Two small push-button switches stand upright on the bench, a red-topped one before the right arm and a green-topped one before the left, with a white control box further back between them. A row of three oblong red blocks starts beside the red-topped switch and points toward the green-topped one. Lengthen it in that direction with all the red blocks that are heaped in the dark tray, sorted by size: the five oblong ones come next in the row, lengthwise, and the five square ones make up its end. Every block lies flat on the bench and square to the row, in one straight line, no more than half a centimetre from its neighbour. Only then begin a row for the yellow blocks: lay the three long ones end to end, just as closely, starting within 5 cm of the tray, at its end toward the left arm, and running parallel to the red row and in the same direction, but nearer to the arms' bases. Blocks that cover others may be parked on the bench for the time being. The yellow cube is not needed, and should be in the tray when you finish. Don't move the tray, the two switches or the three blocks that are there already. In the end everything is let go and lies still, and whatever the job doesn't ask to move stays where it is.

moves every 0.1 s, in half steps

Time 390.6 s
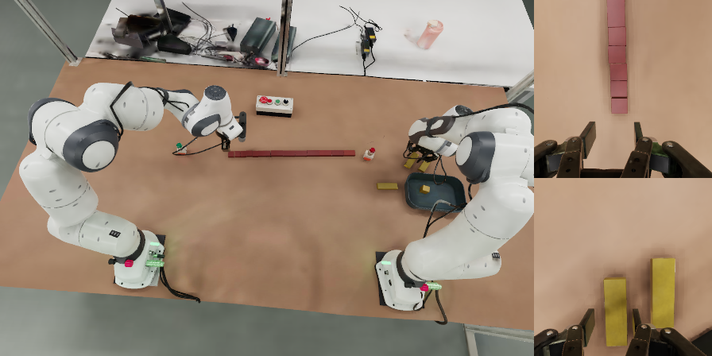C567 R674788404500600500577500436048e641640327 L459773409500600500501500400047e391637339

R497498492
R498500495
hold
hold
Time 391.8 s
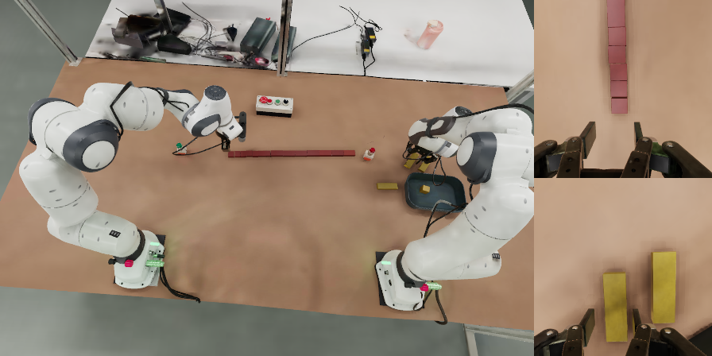C567 R672789403499600499576500435048e641640327 L459773409500600500501500400047e391637339

R508534508
R508526508
R509522510
R509520510
R509520510
R509520510
R509520510
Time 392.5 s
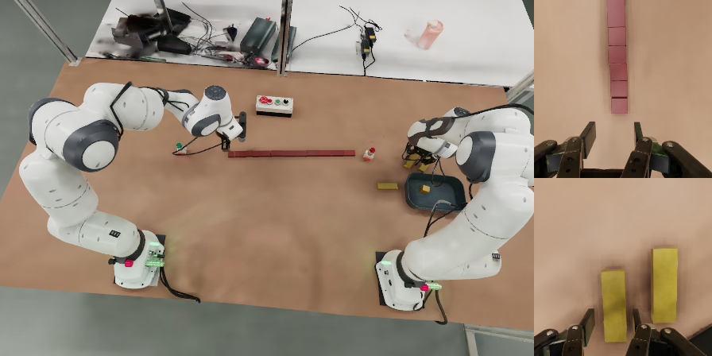C567 R672791402499600498576500435048e641641328 L459773409500600500501500400047e391637339

R509520510
R509520510
R508518508
R506512507
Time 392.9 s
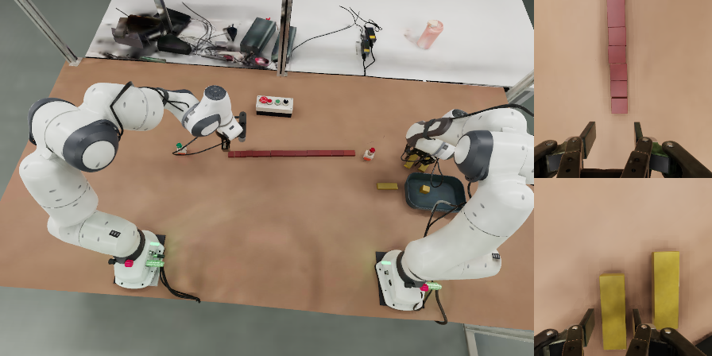C567 R673793402500600500576500435048e641642329 L459773409500600500501500400047e391637339

R504504506
R503498508
R500494509
R501494507
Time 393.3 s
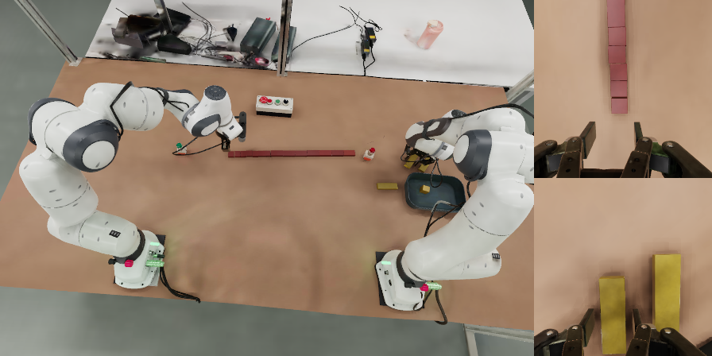C567 R673793403501600500577500436048e641642330 L459773409500600500501500400047e391637339

R501498503
hold
hold
hold
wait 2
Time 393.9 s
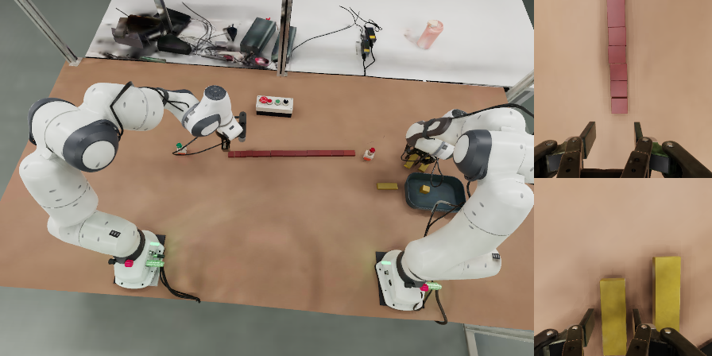C567 R674793404501600500577500436048e641642330 L459773409500600500501500400047e391637339

hold
hold
hold
hold
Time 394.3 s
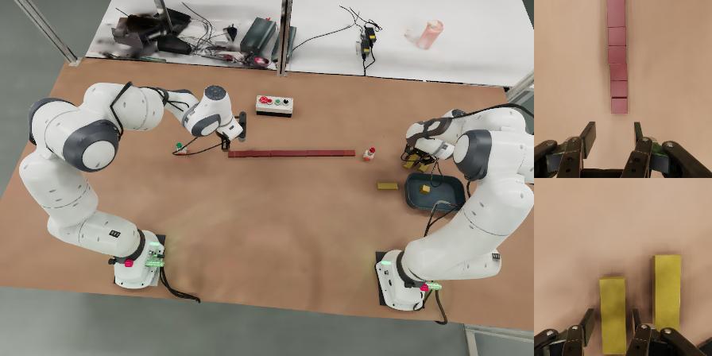C567 R673793403500600500577500436048e641642330 L459773409500600500501500400047e391637339

R499498502500500500460
R499498502500500500460
R500500500500500500460
R500500500500500500468
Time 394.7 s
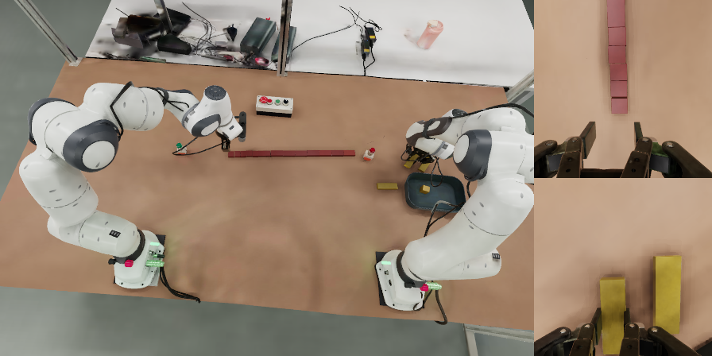C567 R673793403500600500577500436028e641642330 L459773409500600500501500400047e391637339

R500500500500500500472
R500500500500500500472
R500500500500500500472
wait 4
R498484495
R495468491
R495428491
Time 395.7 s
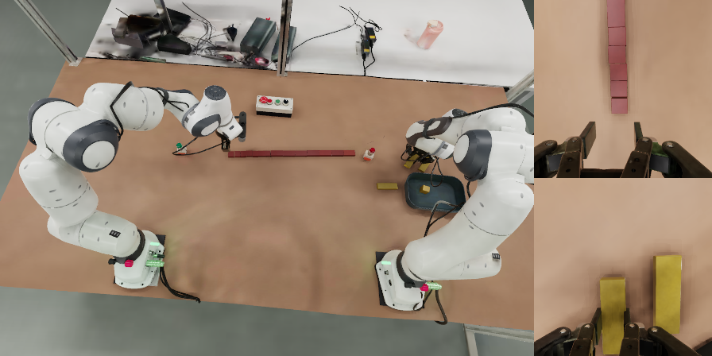C567 R673793404500600499577500436028e641642329 L459773409500600500501500400047e391637339

R495388491
R498352490
R499334487
R477350472501506498490
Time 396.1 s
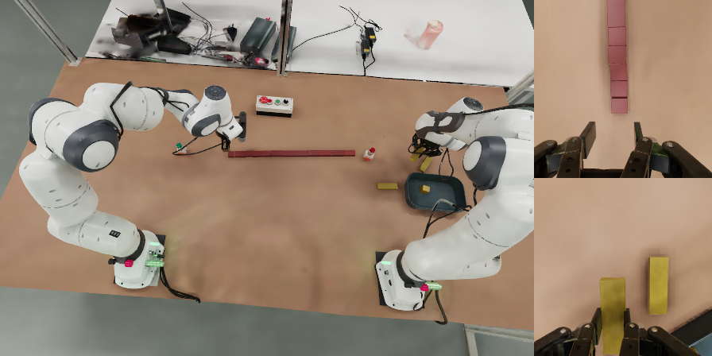C567 R673776405498600499577501436028e641636320 L459773409500600500501500400047e391637339

R457376459502512496490
R414418436500522496490
R379450416500532496490
R349474397500544496490
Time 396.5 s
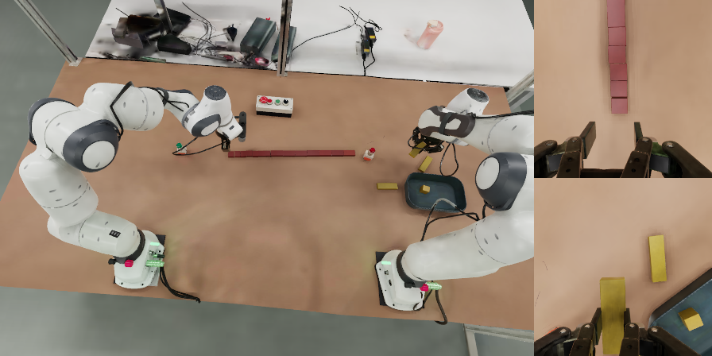C567 R662764401498600499569500428028e639630307 L459773409500600500501500400047e391637339

R332484385500552496490
R330488380502558495490
R334490381506560496490
R339498384509562495490
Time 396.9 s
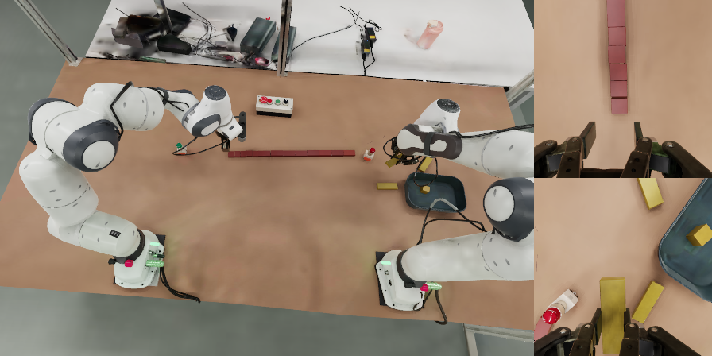C567 R636764387498600496545497411028e637627294 L459773409500600500501500400047e391637339

R344506388509562495490
R363522398509556495490
R382534411509548495490
R423560442510540498490
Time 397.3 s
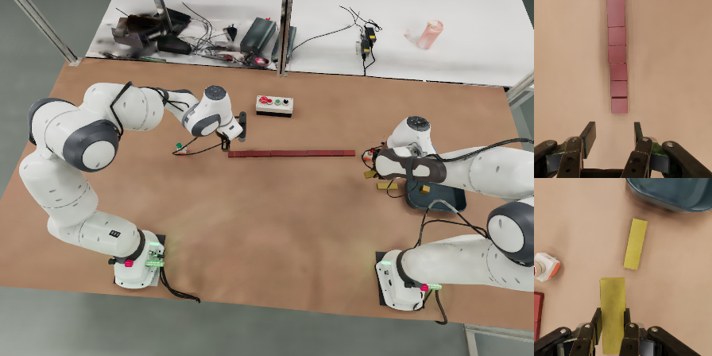C567 R614768373500600497519497402028e634626288 L459773409500600500501500400047e391637339

R455580467509534500490
R482596486506530501490
R494608493504526502490
R495604496502520501490
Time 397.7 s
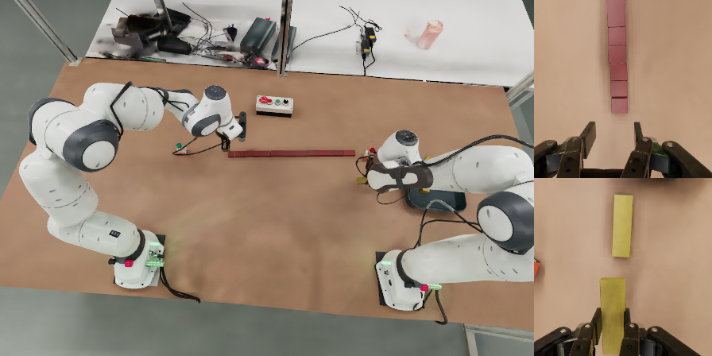C567 R611780371500600500506500400028e631627295 L459773409500600500501500400047e391637339

R495592496502514501490
R495566498502508501490
R495542502502506501490
R496518500
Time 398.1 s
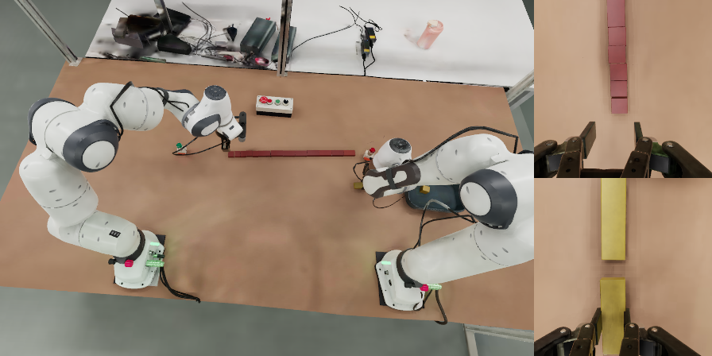C567 R611790370500600498503498400028e628630307 L459773409500600500501500400047e391637339

R495502498504504502490
R495496496504504500490
R495496496504504500490
R495496496
R495496496
R495496496
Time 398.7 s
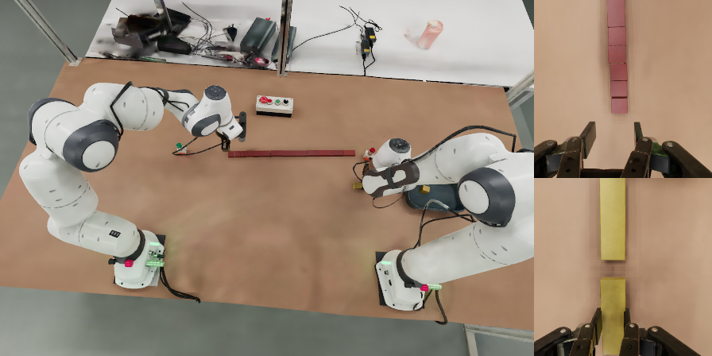C567 R611791370500600498502498400028e628630308 L459773409500600500501500400047e391637339

R495496496
R495496496
R496496494
R499498493
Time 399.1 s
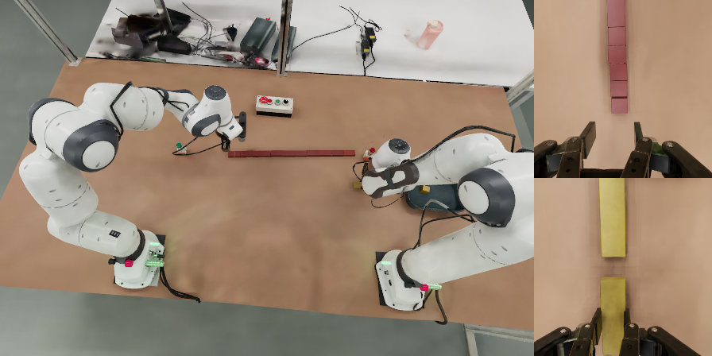C567 R610791370500600499501499400028e628630308 L459773409500600500501500400047e391637339

R503498493
R504496495
R505496498
R504494500
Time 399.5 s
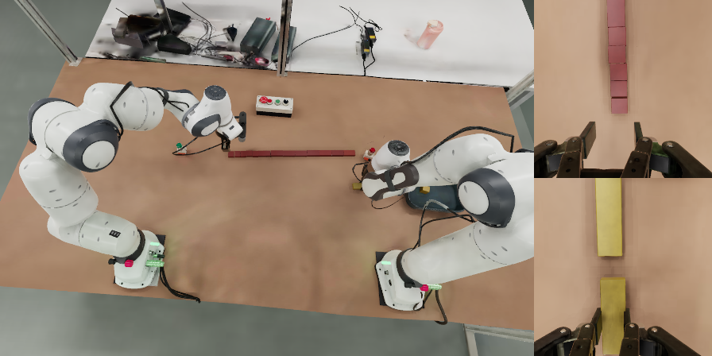C567 R610791369500600499501499400028e628630308 L459773409500600500501500400047e391637339

R504494502
R504494502
R504494500
R503496499
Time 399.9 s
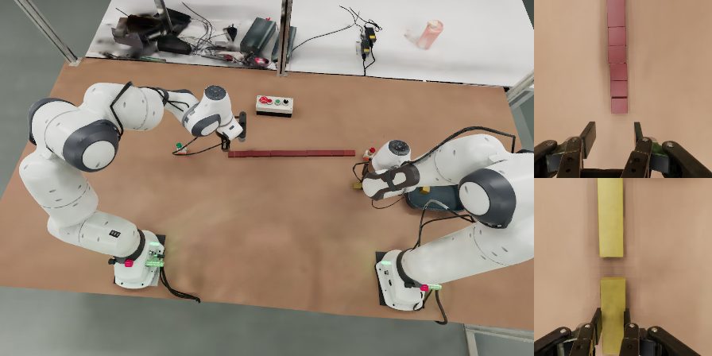C567 R610790370500600500501500400028e628630307 L459773409500600500501500400047e391637339

hold
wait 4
R504502500
R509504500
R515508500
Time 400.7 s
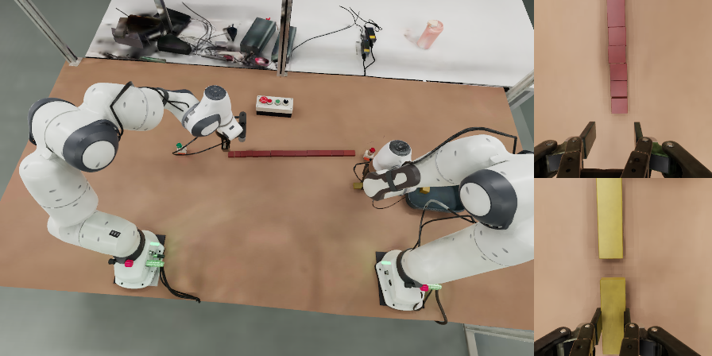C567 R611790369500600500501500400028e628630307 L459773409500600500501500400047e391637339

R522512501
R523514502
R525516502
R522514505
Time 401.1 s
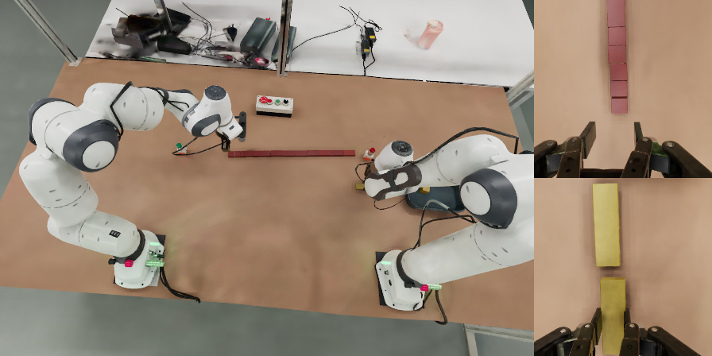C567 R613791369501600499500499400028e628630307 L459773409500600500501500400047e391637339

R517514505
R514514508
R510514507
R509512508
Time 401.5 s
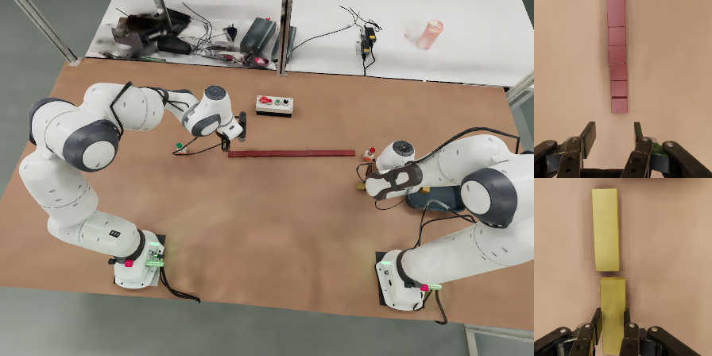C567 R614791369501600499500499400028e629630307 L459773409500600500501500400047e391637339

R509512508
R511512509
R511512509
R510514507
R507514505
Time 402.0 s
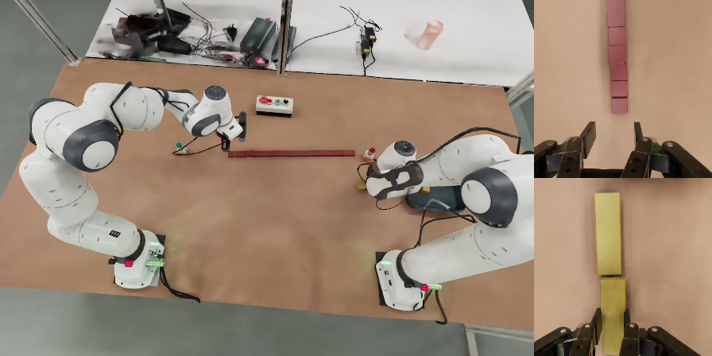C567 R615791369501600500501500400028e629630307 L459773409500600500501500400047e391637339

R503514503
R502514505
R502512505
R502512505
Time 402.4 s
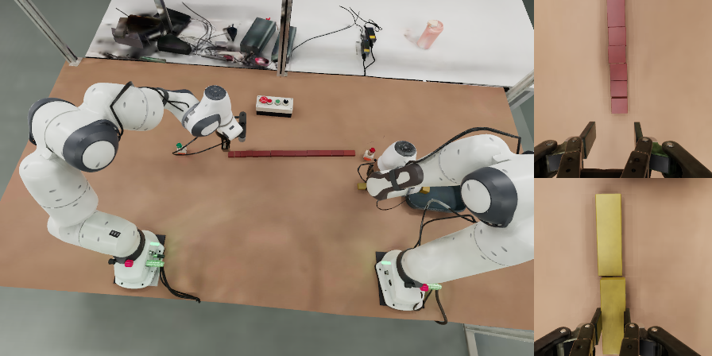C567 R616791369501600500501500400028e629630307 L459773409500600500501500400047e391637339

R501512503
R498510504
R497506503
R496502505
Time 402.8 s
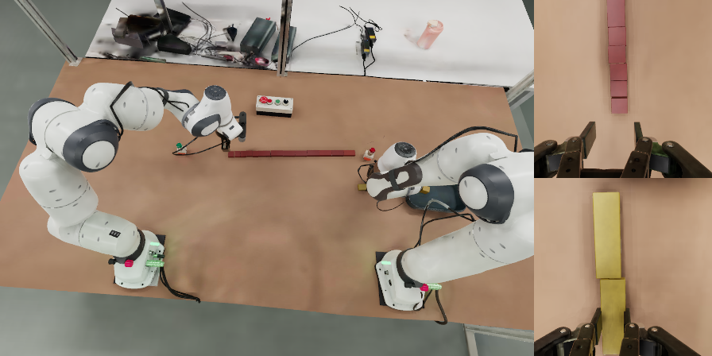C567 R617793369501600500502500400028e629631309 L459773409500600500501500400047e391637339

R495498507
R495496507
R496498505
hold
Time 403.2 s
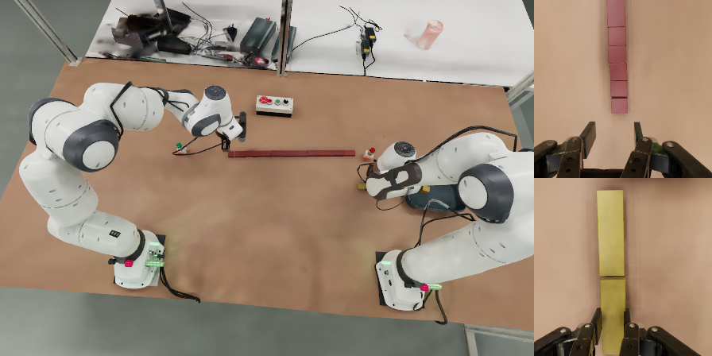C567 R616792370500600500502500400028e629631309 L459773409500600500501500400047e391637339

hold
hold
hold
hold
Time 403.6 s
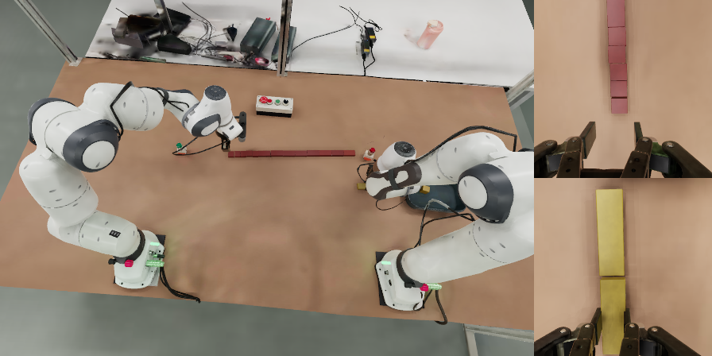C567 R616793370500600500501500400028e629631309 L459773409500600500501500400047e391637339

R501500498500500500520
R500500500500500500520
R500498500500500500520
R500498500500500500515
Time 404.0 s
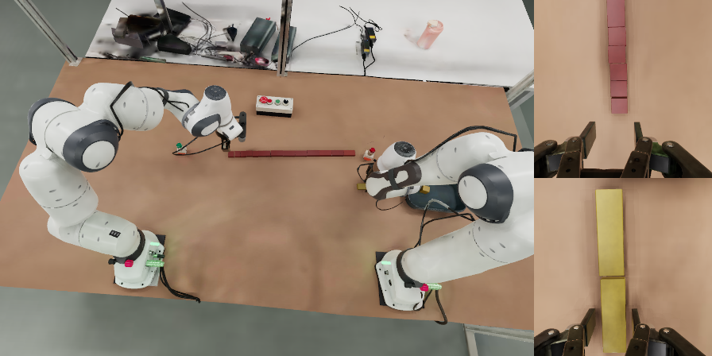C567 R616793370500600500501500400047e629631309 L459773409500600500501500400047e391637339

hold
hold
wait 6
R501484494
R502468490
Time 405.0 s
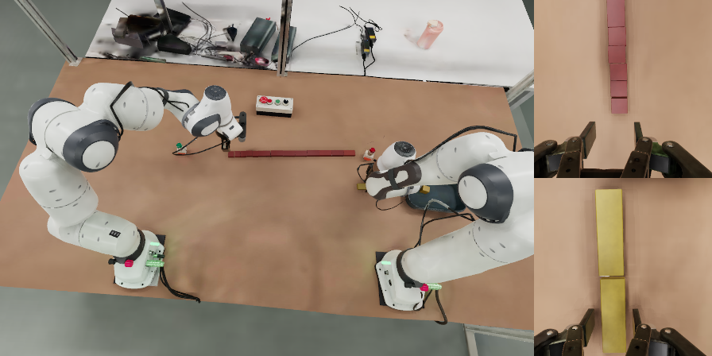C567 R616793369500600500501500400048e629631308 L459773409500600500501500400047e391637339

R501430492
R501392494
R509374500504498502500
R517370501505496502500
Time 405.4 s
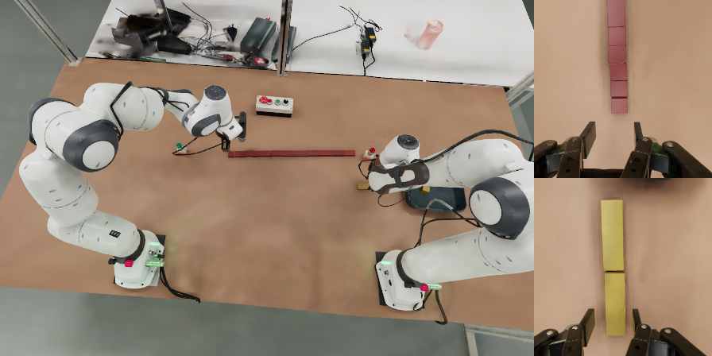C567 R616782370500600498502498400048e631628299 L459773409500600500501500400047e391637339

R554392515506486501500
R589420530504480500500
R633450545504468500500
R662470558503458499500
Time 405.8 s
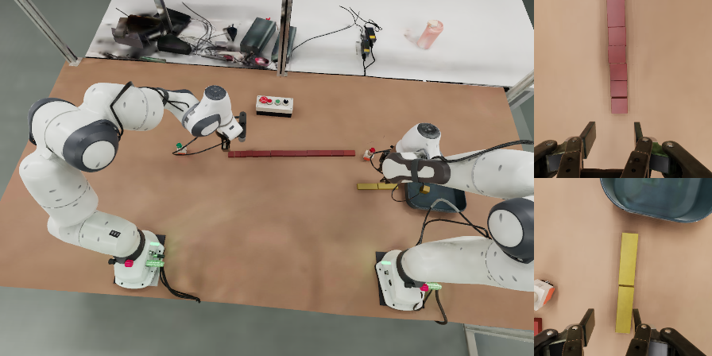C567 R627771375498600500514500401048e636626288 L459773409500600500501500400047e391637339

R681486566502446496500
R686498569500440496500
R685510572499436493500
R684520574497434492500
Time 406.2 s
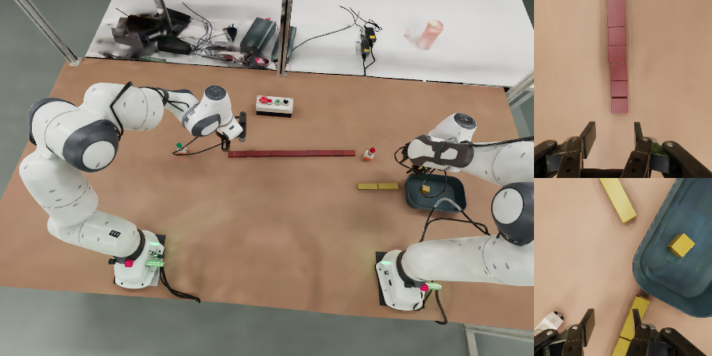C567 R654768384497600502543503410048e640627293 L459773409500600500501500400047e391637339

R680530577497436492500
R679536579496440494500
R660550573495450496500
R642560565495458496500
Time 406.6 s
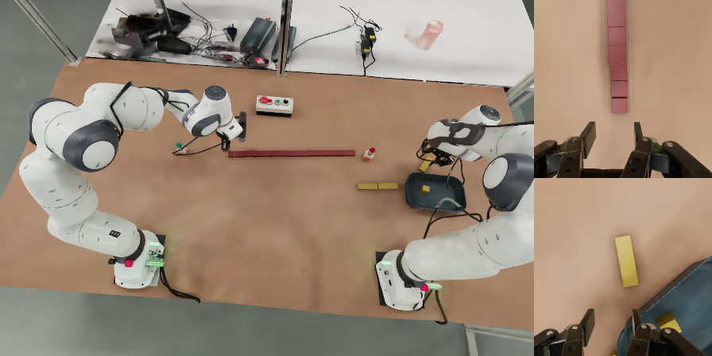C567 R678771393498600502568503427048e643631307 L459773409500600500501500400047e391637339

R602578551495468496500
R567592541495476496500
R535590529497486497500
R518582523500492496500
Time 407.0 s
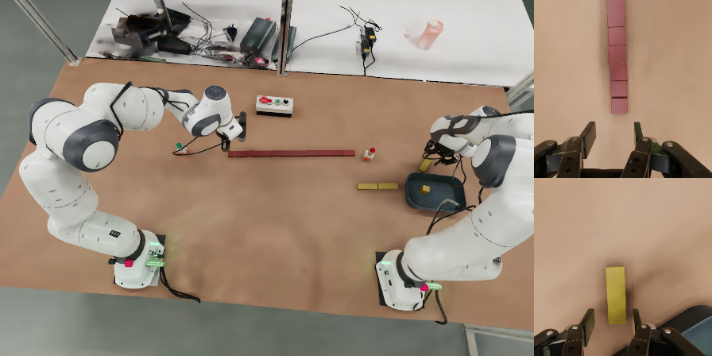C567 R688782397498600499577501436048e646637321 L459773409500600500501500400047e391637339

R512560516
R513540515
R512518507
R509504504
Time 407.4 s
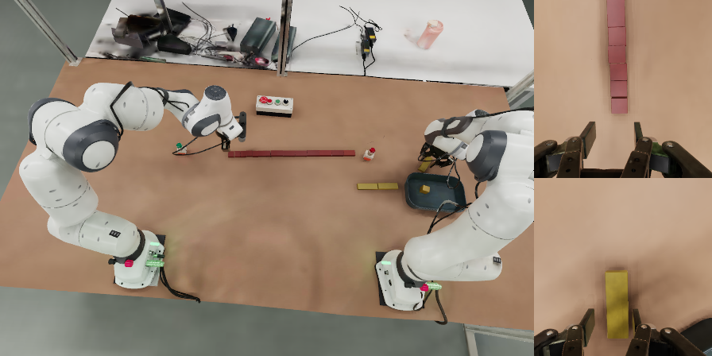C567 R687788398498600498577500437048e647640326 L459773409500600500501500400047e391637339

R510500502
R509500504
R509500504
R509500504
R510500502
R509500504
R508500501
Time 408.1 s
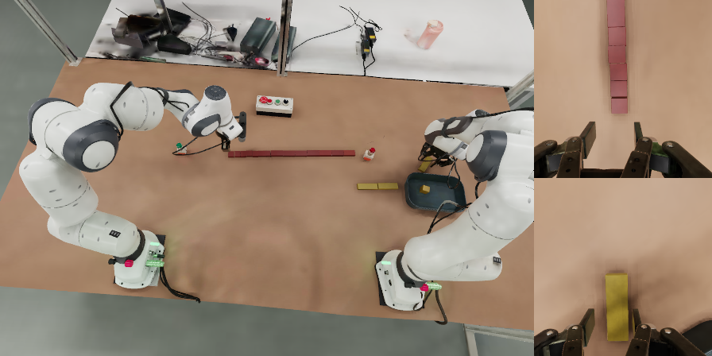C567 R688788399499600500577500437048e647640326 L459773409500600500501500400047e391637339

R505502498
R502504495
R501504494
R498502495
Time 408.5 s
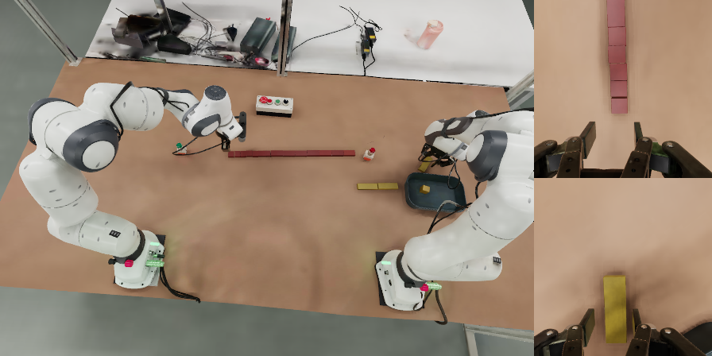C567 R689788399500600500577500436048e647640326 L459773409500600500501500400047e391637339

R497502497
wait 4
R503504503
R506512507
R506522507
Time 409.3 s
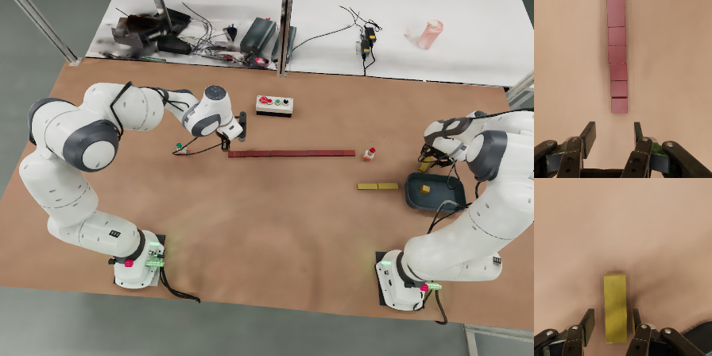C567 R689789398500600500577500436048e647641327 L459773409500600500501500400047e391637339

R508532508
R508532508
R505528509
R501518507
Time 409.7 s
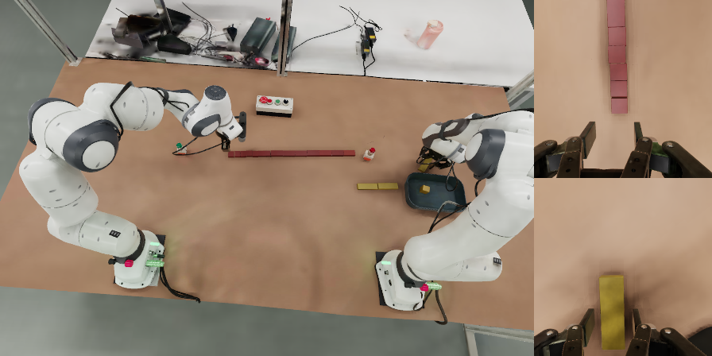C567 R689792398501600500577499437048e647642328 L459773409500600500501500400047e391637339

R499506506
R499502506
R499500506
R499500506
R499500506
R499500506
R499500506
R499500506
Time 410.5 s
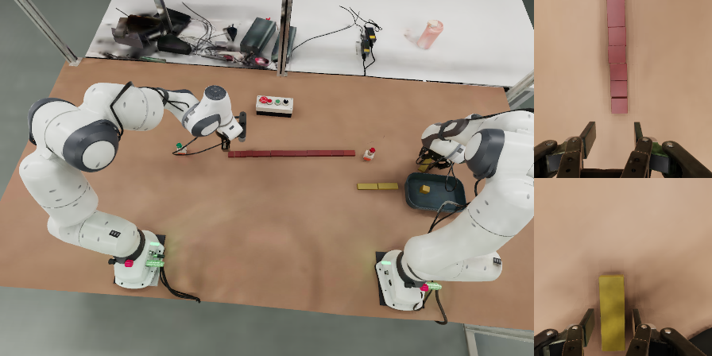C567 R689793398500600500577500436048e648642329 L459773409500600500501500400047e391637339

R501500507
R502500505
R502500505
R500502504
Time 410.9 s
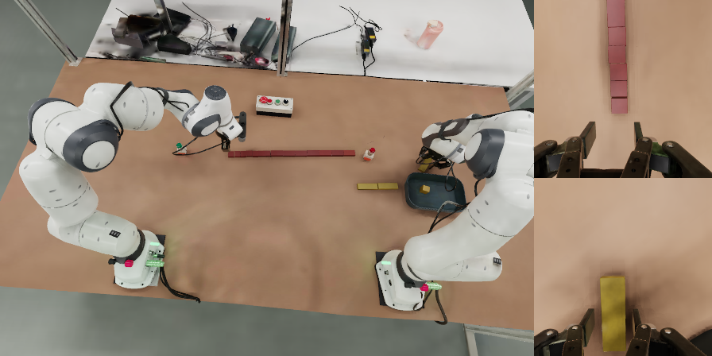C567 R689792398500600500577500436048e648642329 L459773409500600500501500400047e391637339

hold
hold
hold
hold
hold
